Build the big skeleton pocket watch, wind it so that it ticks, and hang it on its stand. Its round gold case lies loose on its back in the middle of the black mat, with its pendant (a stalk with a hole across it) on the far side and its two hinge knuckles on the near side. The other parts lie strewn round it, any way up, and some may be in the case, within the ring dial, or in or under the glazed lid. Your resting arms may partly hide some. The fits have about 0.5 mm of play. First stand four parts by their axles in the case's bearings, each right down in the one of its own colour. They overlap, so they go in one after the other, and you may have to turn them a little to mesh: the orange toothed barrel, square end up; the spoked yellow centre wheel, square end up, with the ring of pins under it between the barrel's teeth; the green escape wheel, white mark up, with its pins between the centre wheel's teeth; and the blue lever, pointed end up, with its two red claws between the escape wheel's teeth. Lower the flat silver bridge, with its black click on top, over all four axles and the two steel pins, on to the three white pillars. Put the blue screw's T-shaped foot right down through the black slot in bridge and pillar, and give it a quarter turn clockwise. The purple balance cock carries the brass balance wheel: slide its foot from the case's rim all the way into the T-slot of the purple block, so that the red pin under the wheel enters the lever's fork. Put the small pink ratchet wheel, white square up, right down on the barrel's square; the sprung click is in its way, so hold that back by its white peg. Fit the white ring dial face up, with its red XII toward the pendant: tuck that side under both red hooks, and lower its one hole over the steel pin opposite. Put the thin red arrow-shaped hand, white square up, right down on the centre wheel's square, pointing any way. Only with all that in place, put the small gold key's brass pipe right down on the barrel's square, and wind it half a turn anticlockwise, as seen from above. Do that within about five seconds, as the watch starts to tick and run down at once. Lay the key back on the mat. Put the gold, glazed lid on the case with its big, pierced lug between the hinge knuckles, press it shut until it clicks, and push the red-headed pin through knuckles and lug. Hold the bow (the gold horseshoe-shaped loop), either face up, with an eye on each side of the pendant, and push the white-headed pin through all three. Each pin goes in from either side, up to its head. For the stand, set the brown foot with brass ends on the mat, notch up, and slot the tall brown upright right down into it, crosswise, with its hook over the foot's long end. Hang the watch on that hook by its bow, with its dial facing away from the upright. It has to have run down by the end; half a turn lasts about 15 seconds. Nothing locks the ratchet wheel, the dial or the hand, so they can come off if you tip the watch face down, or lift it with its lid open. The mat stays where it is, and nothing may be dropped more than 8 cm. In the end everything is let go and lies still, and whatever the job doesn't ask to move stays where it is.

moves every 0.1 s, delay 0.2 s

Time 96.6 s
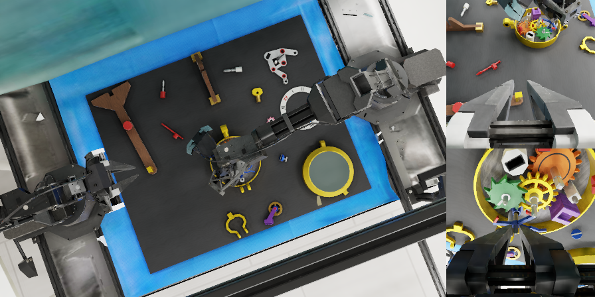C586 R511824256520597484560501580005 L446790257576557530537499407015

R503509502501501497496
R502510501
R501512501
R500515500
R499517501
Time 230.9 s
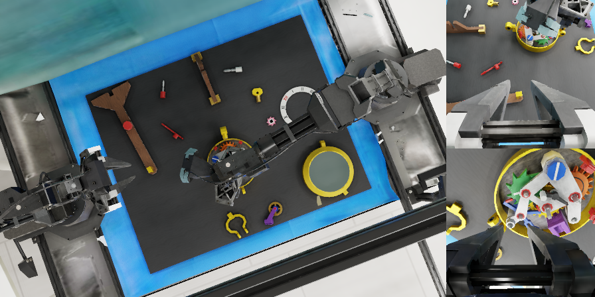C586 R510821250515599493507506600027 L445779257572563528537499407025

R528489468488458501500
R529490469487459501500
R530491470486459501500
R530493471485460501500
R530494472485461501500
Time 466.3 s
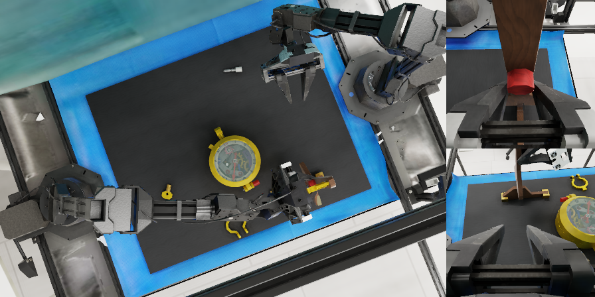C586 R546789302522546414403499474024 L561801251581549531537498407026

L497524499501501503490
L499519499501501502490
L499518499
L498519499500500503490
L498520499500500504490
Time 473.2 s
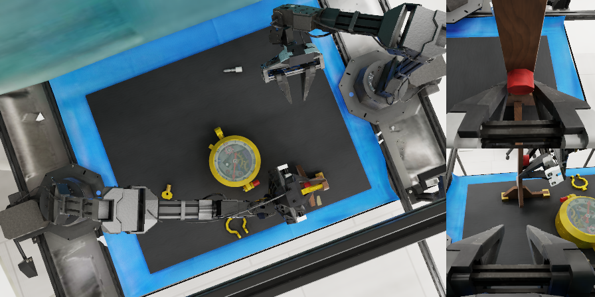C586 R546789302522546414403499474025 L560812249582549529534498406026

L500500502
L500499502
L500500502
hold
L500499502
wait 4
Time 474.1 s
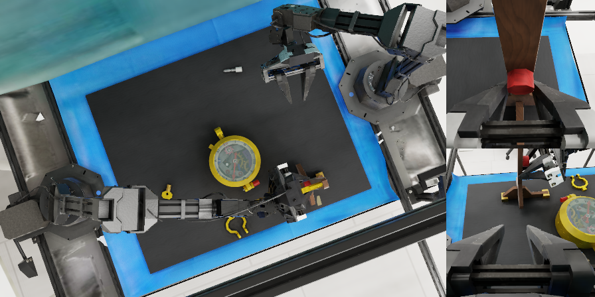C586 R546789302522546414403499474025 L560812250582549529534499406026

hold
L500502499
L500503499
L499504499500500501490
L499506499
L499507499
L499508499
L500508498
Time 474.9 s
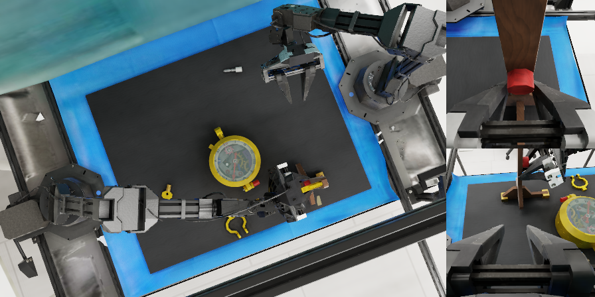C586 R546789302522546414403499474025 L560813251582549530535499406026

L500509498
L500509498
L500508499
L500505499
L500504499
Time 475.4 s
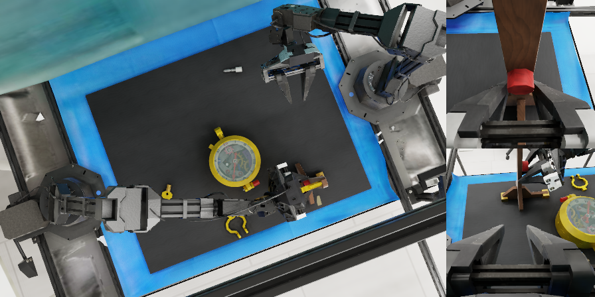C586 R546789302522546414403499474025 L560816251582550530535499406026

L500502499
L500502498
L500502499
L500502499
L500502499
L500503499
L500502499
L500503498
L500503499
hold
L500502499
R504502499507504495500 L500502499500500500514
R508503499515508491500 L499502499500500500514
R513508495525515489500 L492498497500498505512
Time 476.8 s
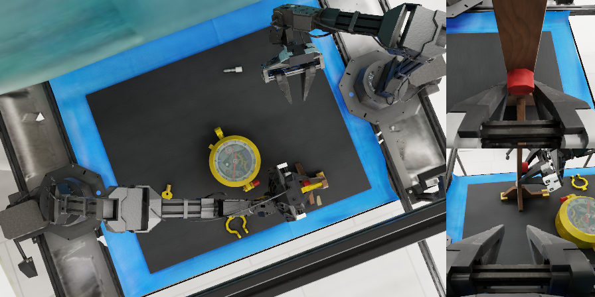C586 R546789302522547414403502476025 L560816251582550530535499406027

R517512491531520489500 L485487494501496509500
R517514491532525492500 L472483488499494510486
R516515493531528495500 L464477481497494507485
R513514497527532501500 L449476493492486502491
R510512500524534505500 L438476507489479499500
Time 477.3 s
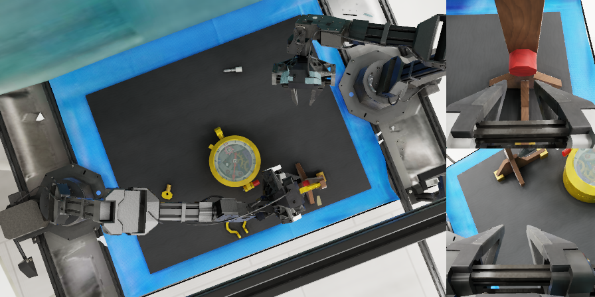C586 R552793301505578437404520517025 L552818248572561534540504409026

R507508503518536511500 L440478532486469496500
R505506504513537515500 L446483551484462495500
R501500504505536520500 L458487562483459493500
R499496503499534523500 L467485567483457491500
R499492501491530525500 L470488565483457490500
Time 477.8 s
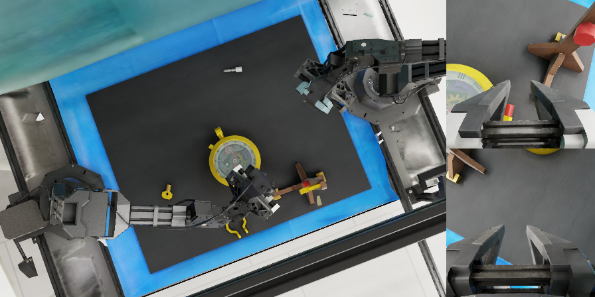C586 R555795301463586466430498571025 L528813259554568549577483439025

R500490497486525526500 L471491563483458490500
R501495496487517521500 L472493559483458490500
R503498492489508517500 L472496557483458490500
R500497495495502511500 L472500555483458491500
R497494497499499507500 L473506552482458492500
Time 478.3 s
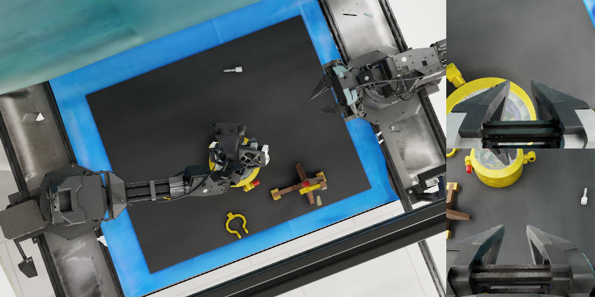C586 R557792300429564471462500593025 L516813283530577557593464499025

R495496500501500503500 L475508549482459491500
R496499500 L476509547482459491500
R496499500 L479508546481459490500
R497499499 L481508546481459490500
R497499499 L483507547480460489500
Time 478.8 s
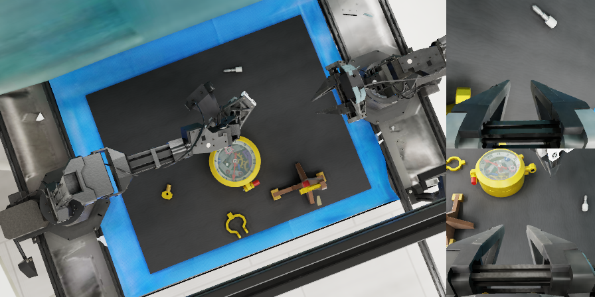C586 R557790299424558470463500593025 L505817304508589545566462565025

R497499499 L486507546479460488500
R497500498 L492506548479462488500
R498500499 L498506548480464487500
L505505537486475490500
L510504526492485494500
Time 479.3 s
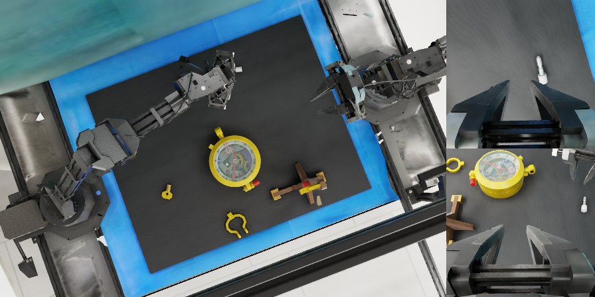C586 R556790299424557470463500593025 L499822326505599514503486599025

L508502510496494497500
L504501500498498499500
L500498500
L500496500
L500495500
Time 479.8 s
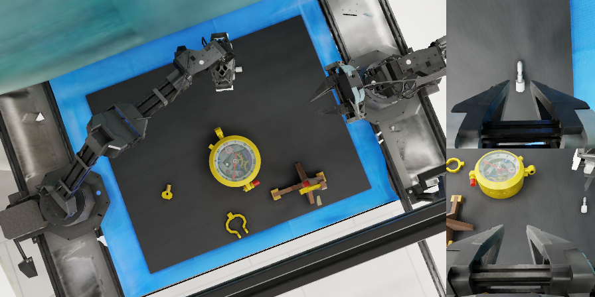C586 R556790299424557470463500593025 L501825332509599507490494599025

L500496500
L500495500
L500495500
L500496500
L500496500
L500496500
L500496500
L500496500
L501496500
L501497500
L500497500
L500497501
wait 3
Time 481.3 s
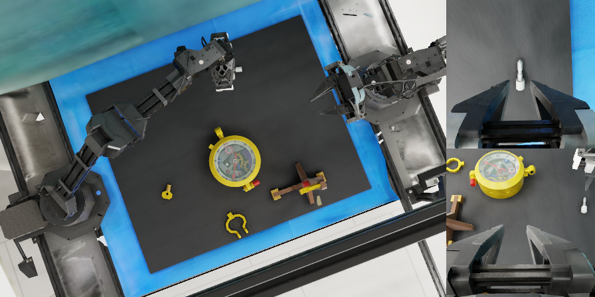C586 R556790299424557470463500593025 L501824332509599507489494599025

L500512501499500501500
L500523501
L501532501
L501538501
L500535500
L499530499
L499521499
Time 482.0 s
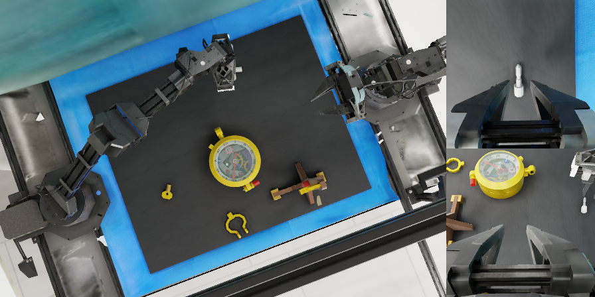C586 R556790299424557470463500593025 L502831333510599508489493599025

L500515499
L500512499
L500509500
L500509500
L500509500
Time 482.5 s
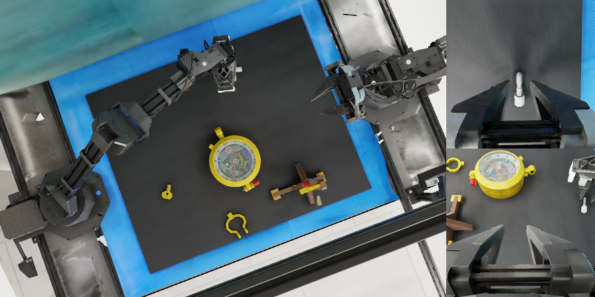C586 R556790299424557470463500593025 L502834333509599507489494599025

L500509500
L500509500
L500508500
L500505500
L500502500
hold
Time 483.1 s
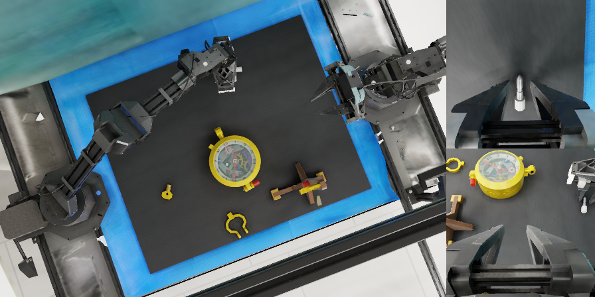C586 R556790299424557470463500593025 L502836333508599507489494599025

hold
L500501500501500499475
L499501500500500499475
L499494499500500500489
L498489499500500500494
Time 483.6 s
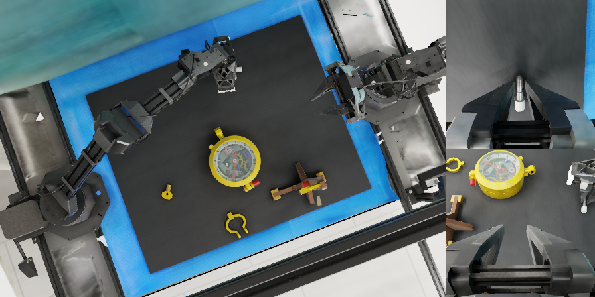C586 R556790299424557470463500593025 L502836333509599507489494599006

L498485500501500499495
L500481500501500499495
L501481501
L501485501
L503485503502500497495
